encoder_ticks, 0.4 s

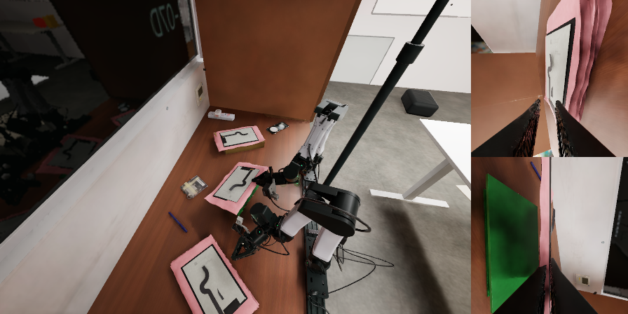R joints 60 88 27 30 51 -55, 280 -21 137, 94 9 -32, 33 -16 93, 5. L joints -20 97 17 40 -62 53, 301 294 82, 63 71 -31, -20 -24 -95, 20. Camera 257 492 835, 15 -67 -73, -98 -21 0
2732,3054,2356,2392,2633,1426,5,1815,3152,2238,2499,1338,2648,20

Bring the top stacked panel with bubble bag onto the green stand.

2741,3068,2333,2391,2639,1437,0,1815,3152,2238,2499,1338,2648,21
